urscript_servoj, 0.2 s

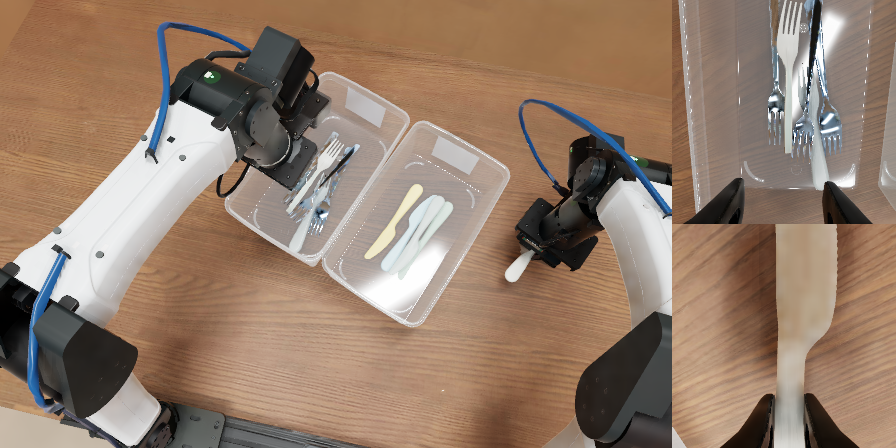R joints -3 120 94 -70 -1 26, 379 -278 58, -11 2 -99, -49 -87 4, 16. L joints -16 109 101 -67 1 5, 405 127 165, 22 -9 -97, -36 -93 0, 40. Camera 148 2 748, 29 6 -95, 20 -98 0
servoj([-0.0582, 2.1010, 1.6485, -1.2171, -0.0130, 0.4483]) # right
rq_move(212) # right
servoj([-0.2840, 1.9001, 1.7701, -1.1662, 0.0208, 0.0811]) # left
rq_move(144) # left

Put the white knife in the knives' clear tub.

servoj([0.0018, 2.0082, 1.8250, -1.3841, -0.0265, 0.4827]) # right
rq_move(255) # right
rq_move(140) # left
